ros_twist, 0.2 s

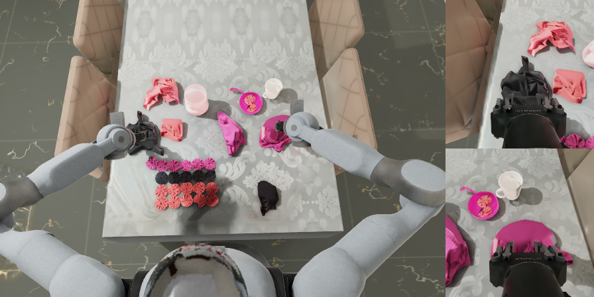R 568 -277 73, 42 -2 -91, -5 -100 0, 46. L 543 306 70, 43 4 -90, 8 -100 0, 54. Camera 56 -40 1236, 34 1 -94, -2 -100 -1

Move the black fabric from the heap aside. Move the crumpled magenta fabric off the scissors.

right_twist: {linear: {x: -0.014, y: -0.012, z: -0.014}, angular: {x: 0.00, y: 0.00, z: 0.00}}
right_gripper: {position: 0.047}
left_twist: {linear: {x: 0.000, y: 0.000, z: 0.000}, angular: {x: 0.00, y: 0.00, z: 0.00}}
left_gripper: {position: 0.055}
